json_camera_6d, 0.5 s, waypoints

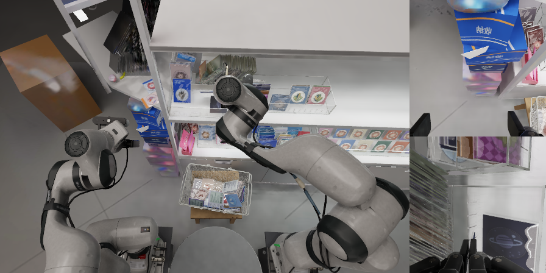R 82 -189 959, 5 -17 98, -3 98 18, 6. L -336 27 959, 2 1 100, 100 6 -2, 89. Camera 1379, -1 -49 -87
{"right": {"position": [0.082, -0.189, 0.959], "rotation": [0.998, 0.035, -0.050, -0.025, 0.984, 0.176], "gripper": 0.006}, "left": {"position": [-0.336, 0.027, 0.959], "rotation": [0.056, -0.998, 0.010, 0.998, 0.055, -0.025], "gripper": 0.089}}

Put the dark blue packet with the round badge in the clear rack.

{"right": {"position": [0.080, -0.182, 0.985], "rotation": [0.999, 0.031, -0.037, -0.025, 0.989, 0.148], "gripper": 0.000}, "left": {"position": [-0.336, 0.027, 0.959], "rotation": [0.056, -0.998, 0.010, 0.998, 0.055, -0.025], "gripper": 0.089}}
